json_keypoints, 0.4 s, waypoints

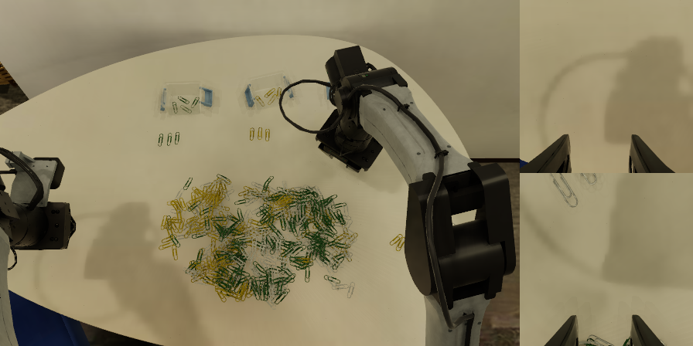R 425 -114 52, 11 6 -99, -55 -83 -11, 33. L 265 349 129, 33 -1 -94, 0 -100 0, 39. Camera 3 -5 853, 44 4 -90, 2 -100 -4
{"right": {"points": [411.5, -121.3, 171.0, 439.9, -92.0, 55.0, 410.4, -136.1, 48.9]}, "left": {"points": [225.5, 349.2, 242.6, 265.0, 318.8, 129.4, 265.2, 378.3, 129.1]}}

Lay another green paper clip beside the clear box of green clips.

{"right": {"points": [355.9, -231.7, 187.7, 384.6, -216.3, 69.1, 336.1, -240.2, 66.6]}, "left": {"points": [225.7, 349.3, 242.6, 265.2, 318.8, 129.4, 265.3, 378.7, 129.2]}}
